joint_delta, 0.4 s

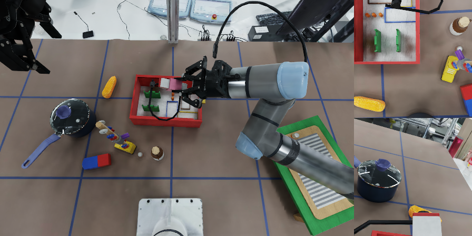R joints 39 -61 105 -33 111 -5, 472 -27 334, 29 80 -53, 94 -13 32, 35. L joints -63 -144 -127 -28 -129 54, 449 249 496, 5 -1 -100, -100 5 -5, 87. Camera 188 -20 788, 36 -1 -93, 0 -100 1

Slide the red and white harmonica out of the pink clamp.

R500500499500500500465 L646548535182624341501
